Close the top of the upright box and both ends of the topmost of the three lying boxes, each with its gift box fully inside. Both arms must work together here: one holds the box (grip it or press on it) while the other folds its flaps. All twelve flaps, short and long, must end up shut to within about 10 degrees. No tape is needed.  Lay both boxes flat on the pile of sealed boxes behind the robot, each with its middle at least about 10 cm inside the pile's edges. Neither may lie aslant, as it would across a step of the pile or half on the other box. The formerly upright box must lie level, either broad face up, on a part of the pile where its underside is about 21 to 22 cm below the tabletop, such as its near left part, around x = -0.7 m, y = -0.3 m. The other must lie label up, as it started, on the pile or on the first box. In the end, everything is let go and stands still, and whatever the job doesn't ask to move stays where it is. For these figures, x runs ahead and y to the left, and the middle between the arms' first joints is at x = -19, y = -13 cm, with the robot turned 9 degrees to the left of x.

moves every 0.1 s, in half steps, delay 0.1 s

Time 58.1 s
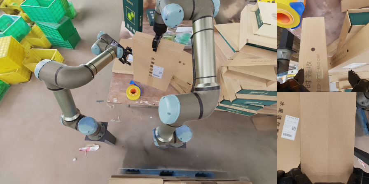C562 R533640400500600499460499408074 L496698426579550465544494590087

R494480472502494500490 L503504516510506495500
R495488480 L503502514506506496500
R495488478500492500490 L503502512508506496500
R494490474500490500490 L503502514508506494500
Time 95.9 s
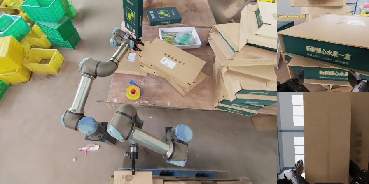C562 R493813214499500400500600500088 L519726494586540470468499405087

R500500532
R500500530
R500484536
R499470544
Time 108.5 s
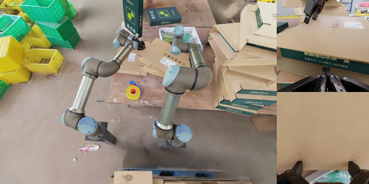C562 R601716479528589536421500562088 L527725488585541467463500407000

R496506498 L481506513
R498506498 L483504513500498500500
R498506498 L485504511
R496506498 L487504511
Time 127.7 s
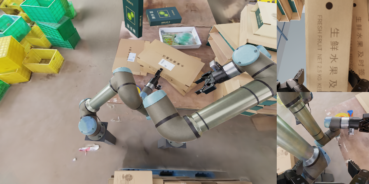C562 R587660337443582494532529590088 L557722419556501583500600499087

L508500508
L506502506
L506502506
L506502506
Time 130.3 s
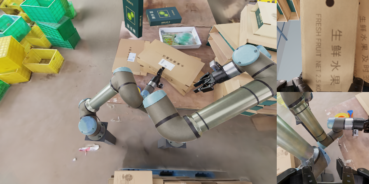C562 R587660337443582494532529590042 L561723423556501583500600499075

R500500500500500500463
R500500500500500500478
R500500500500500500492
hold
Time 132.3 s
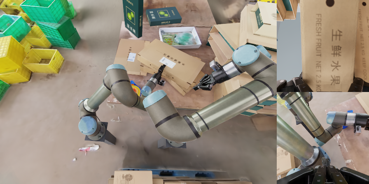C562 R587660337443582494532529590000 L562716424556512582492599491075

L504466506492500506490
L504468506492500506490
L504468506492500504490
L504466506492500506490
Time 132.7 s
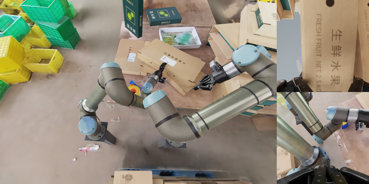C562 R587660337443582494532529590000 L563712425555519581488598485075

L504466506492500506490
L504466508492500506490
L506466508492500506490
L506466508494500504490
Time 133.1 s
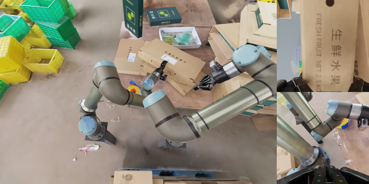C562 R587660337443582494532529590000 L563708426554526580484597480075

L506468508494500504490
L508464508492500506490
L506466508492500506490
L506466508492500506490
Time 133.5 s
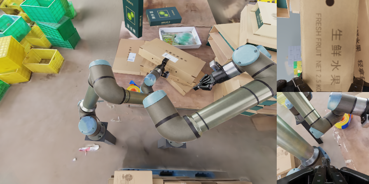C562 R587660337443582494532529590000 L565703427553533579479594475075

L507466510492500504490
L507468510492500504490
L507468510492500504490
L507466512492500506490
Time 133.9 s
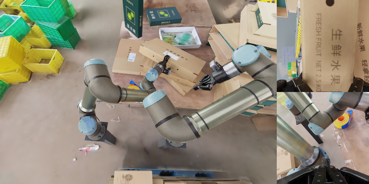C562 R587660337443582494532529590000 L566699429551540576475592469075

L507468510494500506490
L507468510494500506490
L507468512492500506490
L507468512492500506490
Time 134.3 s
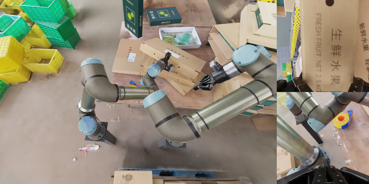C562 R587660337443582494532529590000 L568695431549545574472589465075

L509468513492500504490
L509468513492498506490
L509470513492500506490
L507470512494500506490
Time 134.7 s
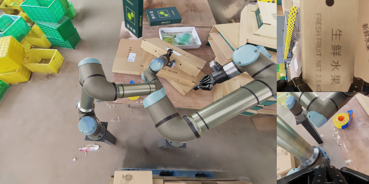C562 R587660337443582494532529590000 L570691434547553571467585458075

L509470515492500506490
L509472513494500506490
L509472515492500504490
L511472515492500506490
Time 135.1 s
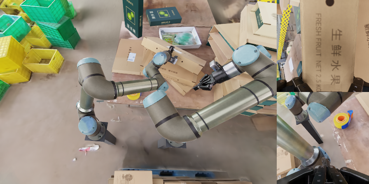C562 R587660337443582494532529590000 L571688436545558568464582455075

L511474515492500506490
L511474515494498506490
L511474517492500506490
L511474517492500506490
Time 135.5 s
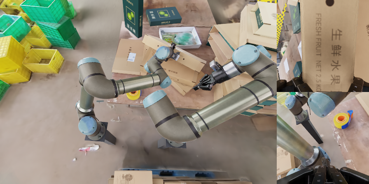C562 R587660337443582494532529590000 L573684438542563565461577450075

L511476517492500506490
L513476517492500506490
L513478517494500504490
L513478517494500504490
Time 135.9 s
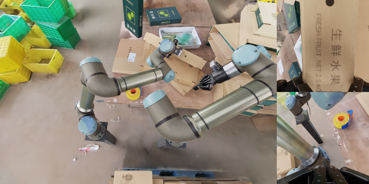C562 R587660337443582494532529590000 L576681441539569561457572446075

L513478517492498506490
L513478517492500506490
L513478517492500506490
L513478519492500506490
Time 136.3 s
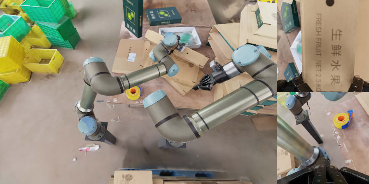C562 R587660337443582494532529590000 L578678444536573557455568442075

L513480519494500506490
L513482519492500506490
L513480519492500508490
L513482519492500506490
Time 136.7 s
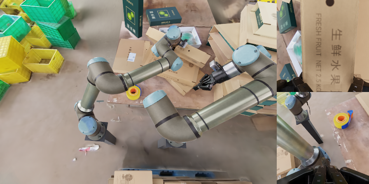C562 R587660337443582494532529590000 L580675447533578553452562439074

L513482517494500506490
L515482519492500506490
L515484519494500506490
L504480508494500504490
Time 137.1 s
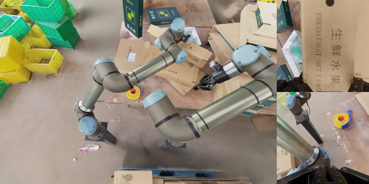C562 R587660337443582494532529590000 L583673451529582549449557435074

L492472500
L488470495
L486468495498500500490
L481460491498500502490
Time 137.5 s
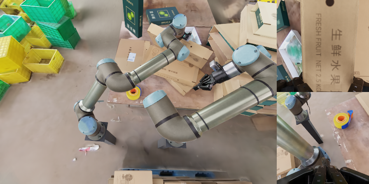C562 R587660337443582494532529590000 L582671451527584546448553434075

L481460491498500502490
L479470491498500502490
L475466490496500502490
L471462488496500502490
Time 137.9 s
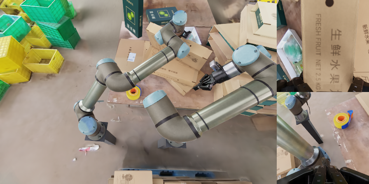C562 R587660337443582494532529590000 L579668449525587544446550432074

L473460488496498502490
L477466489
L477464491498500500490
L473474488496500502490
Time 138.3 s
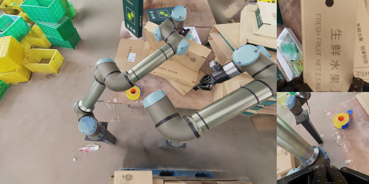C562 R587660337443582494532529590000 L574665447522589541445546430074

L471470486496500502490
L469468486496500502490
L471466486496500502490
L469470486
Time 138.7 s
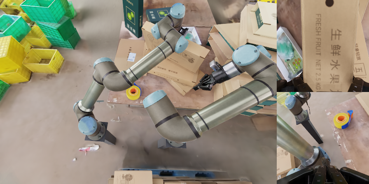C562 R587660337443582494532529590000 L569663445519591537444541428074

L471470486496500502490
L479476491
R496510506502500502500 L478474493498500500490
R491518512 L477484491498498500490
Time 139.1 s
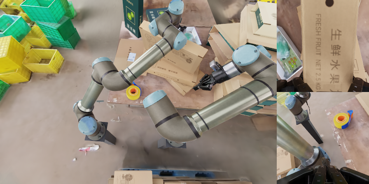C562 R587660337443582494532529590000 L565660442517593534443537427074

R489526515504500504500 L469480486496498502490
R489526515504500504500 L469474486496498502490
R489526515506500504500 L469476486496498502490
R487526515506500504500 L469476486496498502490
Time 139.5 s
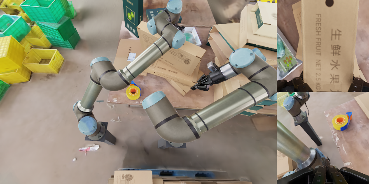C562 R585664340441580496531528591000 L560660440514594531442533425074

R487526515506500504500 L467476484496498502490
R489524513504500504500 L471478486496500502490
R489522513504500504500 L471476486498498502490
R489524513504500504500 L471480486498498502490
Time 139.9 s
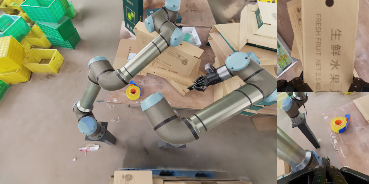C562 R583669343438579498530526592000 L555659438511596527442528423074

R487526515504500504500 L467480486496496502490
R487526515504500504500 L467482486496496502490
R487526515506500504500 L469482486496496502490
R489526515506500504500 L469482484496496502490
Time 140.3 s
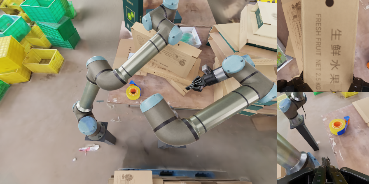C562 R581673345436577500530524592000 L549658435508597524443524421074

R489526515506500504500 L469482484
R489522513 L471482486496496502490
R489524513504500504500 L471482486
R489524513 L471484488496496502490
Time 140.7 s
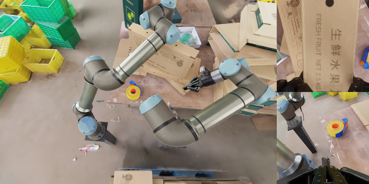C562 R579678348434575503530522593000 L544657432505598521444520419074

R489526515504500504500 L467490486496496502490
R487524515504500504500 L469482486496494502490
R487526515506500504500 L469488484
R487526515506500504500 L469486486496496502490
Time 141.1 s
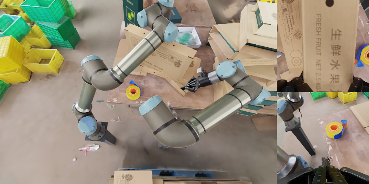C562 R577683351432573505529520593000 L538657430502598517447516417074

R489526515506500504500 L467486484496496500490
R489524513504500504500 L469486486496494502490
R489524513504498504500 L469490484498496502490
R489524513504500504500 L469486486498496500490
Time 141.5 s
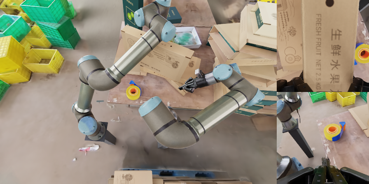C562 R575687353431572507529519594000 L533657427500599514448512415074

R489526515504500504500 L467486486498496500490
R489526515504500504500 L469488486496494500490
R487524515504500504500 L469488486496494502490
R487524513504500504500 L467490484496494502490
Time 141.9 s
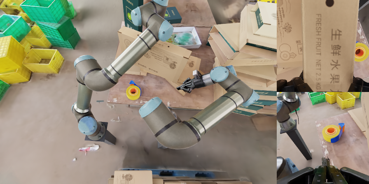C562 R573691356429570509528517594000 L528656425498599511451509413074

R487524513504500504500 L467490484
R489526513506500504500 L467490484498496500490
R493518510 L479488491
R493518510504500502500 L481488491498496500490
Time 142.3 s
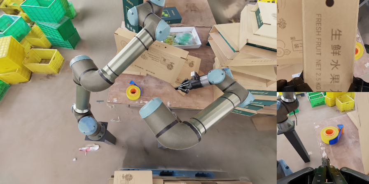C562 R571696358427568511528515595000 L522656422496600509453506412074

R491518512502500504500 L477490489498496500490
R487524515504500504500 L467492484498494500490
R487524515504500504500 L467492484498494500490
R489526515504500504500 L469490484
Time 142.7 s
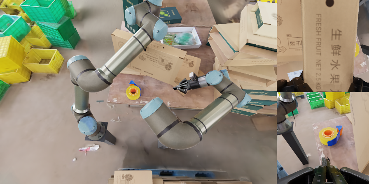C562 R570699360426566512528514595000 L518656420495600506456503410074

R489526513504500504500 L469490484498496500490
R489524513504500504500 L467490484498496500490
R487524513506500504500 L469490486496494500490
R491516510 L477492491
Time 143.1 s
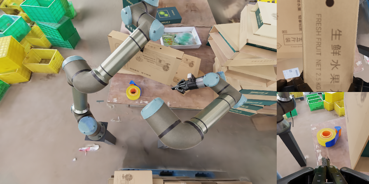C562 R568704363424564514528512595000 L513656417493600504458501409074

R491518510 L479492489500496498490
R491518512502498502500 L475492488
R487526515504500504500 L469490484502496498490
R489524515504500506500 L469490486500494500490
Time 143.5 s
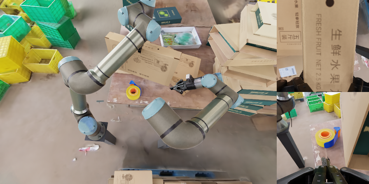C562 R566707365423562515527511596000 L509656415493600503460500408074

R487526513504500504500 L469490486500494500490
R489524513504500504500 L467492486
R487526513506500504500 L469492484500496498490
R489524515506500504500 L469492484
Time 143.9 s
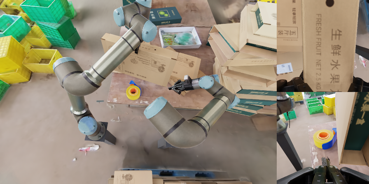C562 R564712367421560517527509596001 L503656413492600502463499407074

R491518510 L479490491
R491516510502500502500 L479492491502496498490
R489520509502500504500 L479492489
R487524513504500506500 L469492484502494498490
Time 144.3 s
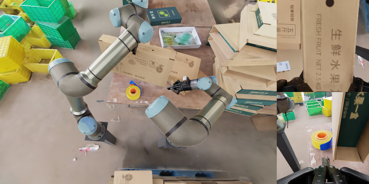C562 R563715369420558518527507596001 L499656411492600501465499406074

R489524513504500504500 L469490486
R489524515504500504500 L469492486502496498490
R487526515504500504500 L469492486
R487526513504500504500 L467492486502496498490
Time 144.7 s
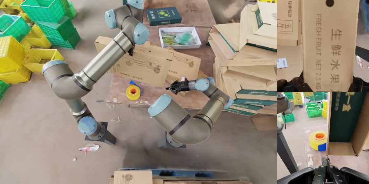C562 R561720372419555519527506596001 L494656408492600501468499405074

R487524513506500504500 L469492488
R491516510 L479492491502496498490
R491516510 L483492491
R494516508502500502500 L481492491
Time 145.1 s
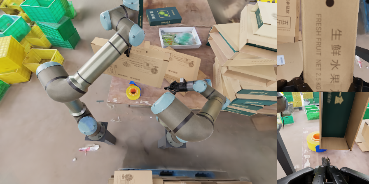C562 R559723374418552521527504596001 L489656406493600501470499405074

R491518510 L477494491500498500490
R492516508504500504500 L479494491
R492514508 L481494491
R494514508 L483492491502498498490
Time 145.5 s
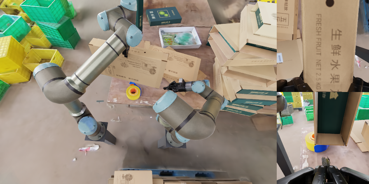C562 R558726376417551522527503596001 L485656404492600501471498404074

R494512508502500502500 L484492493
R494512506 L486492493
R494510506 L488494495
R496508504 L488494495
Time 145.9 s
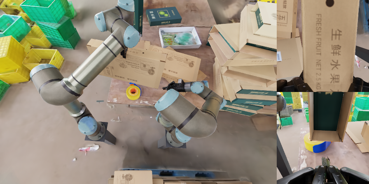C562 R557728377416550523527502596001 L483656403492600501472499404074

R496508504502500502500 L488494495
R496508504 L490492495
R496508504 L492494498502498498490
R496506504 L492494498
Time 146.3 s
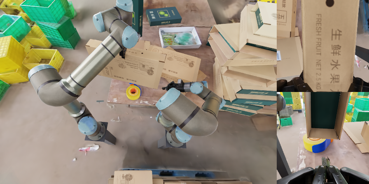C562 R556730378416549523527501596001 L481656402492600501472499404074

R496506502 L490494497
R496504502500500502500 L492492498
R498504502 L492494498
R498504502 L494494498
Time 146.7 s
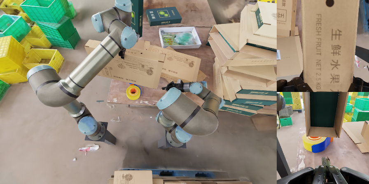C562 R556731378416548523527501596001 L480656402492600501473499404074

R498506502 L494494498
R496504502502500502500 L494494498
R496504502 L492494498
R496504504 L492494498
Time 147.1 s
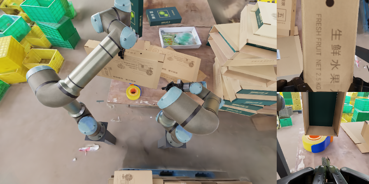C562 R555731379415548523527501596001 L479656401492600501473499404074

R498506504 L494494498
R498506502 L494494498
R498504502 L494494498
L494492498
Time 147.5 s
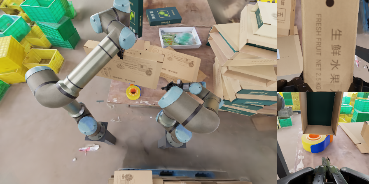C562 R555732379415547524527500596001 L478656401492600501473499404074

L496494500
L498494500
L498494500
L500494500
L500496500
hold
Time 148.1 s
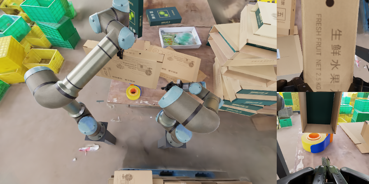C562 R555732380415547523527501596001 L478656401493600501473499404074

hold
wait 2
R488500499
R476498501
R466498502
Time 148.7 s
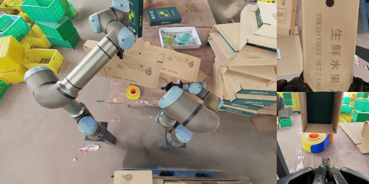C562 R554732380415547523527501596001 L478655401493600502473500404074

R468496502
R468498502498500500500
R472496500
R470498500
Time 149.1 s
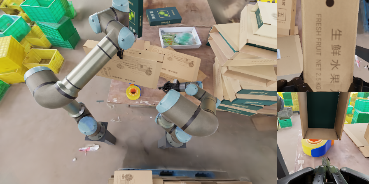C562 R548732380415547523527501596001 L478655401493600502473500404074

R470496500498500500500
R468498502
R468496502
R468498502498502502500
